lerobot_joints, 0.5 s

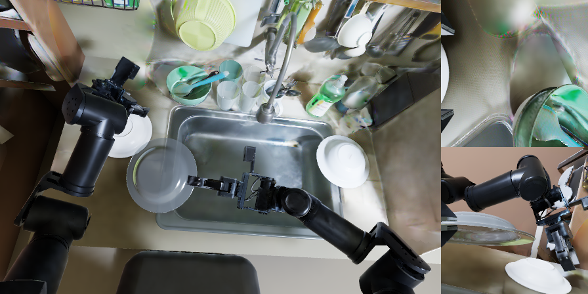R joints -32 -52 63 -107 -117 29 22, 336 9 129, 9 100 -2, 23 -4 -97, 4. L joints -37 15 -19 -86 -27 75 -60, 598 221 62, 47 -30 -83, -54 -84 0, 81. Camera 150 3 847, 38 -8 -92, 7 -99 12
{"right_j1.pos": -31.6, "right_j2.pos": -52.5, "right_j3.pos": 63.4, "right_j4.pos": -107.0, "right_j5.pos": -117.3, "right_j6.pos": 28.9, "right_j7.pos": 22.0, "right_grip.pos": 4, "left_j1.pos": -36.6, "left_j2.pos": 15.2, "left_j3.pos": -18.6, "left_j4.pos": -86.1, "left_j5.pos": -27.3, "left_j6.pos": 75.1, "left_j7.pos": -59.6, "left_grip.pos": 76}

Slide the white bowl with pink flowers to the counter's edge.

{"right_j1.pos": -31.2, "right_j2.pos": -53.8, "right_j3.pos": 62.3, "right_j4.pos": -109.5, "right_j5.pos": -117.4, "right_j6.pos": 27.7, "right_j7.pos": 21.5, "right_grip.pos": 0, "left_j1.pos": -36.6, "left_j2.pos": 15.2, "left_j3.pos": -18.6, "left_j4.pos": -86.1, "left_j5.pos": -27.3, "left_j6.pos": 75.1, "left_j7.pos": -59.6, "left_grip.pos": 75}
